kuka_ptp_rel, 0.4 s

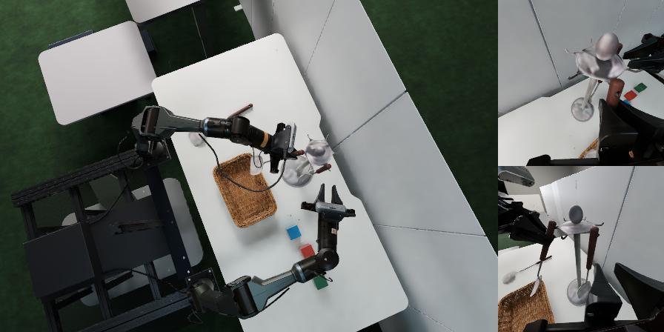R joints 2 118 -110 71 58 -85, 540 -125 357, 49 82 -31, 85 -52 -2, 28. L joints -29 108 -108 -8 40 4, 479 21 365, 65 -47 -60, -54 -84 8, 16. Camera 274 -96 1248, 6 15 -99, 93 -38 0

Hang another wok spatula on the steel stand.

R: GRIP(28.5)
L: PTP_REL {A1 -0.30, A2 -2.58, A3 15.94, A4 -23.33, A5 -27.01, A6 25.66}
L: GRIP(0.0)
